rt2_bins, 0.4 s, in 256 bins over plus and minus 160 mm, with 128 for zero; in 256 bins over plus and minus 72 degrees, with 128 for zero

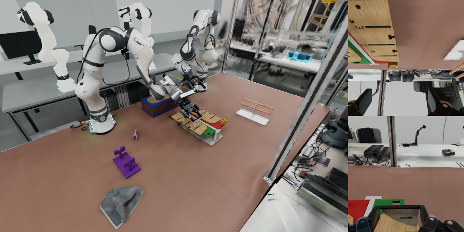R 504 -75 173, 90 3 -43, 4 -100 3, 65. L 336 145 240, 84 7 -53, -7 100 1, 85. Camera 1050 -716 775, -63 52 -58, 64 77 0

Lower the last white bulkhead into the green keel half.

0 128 129 128 128 127 128 92 128 128 128 128 128 128 0
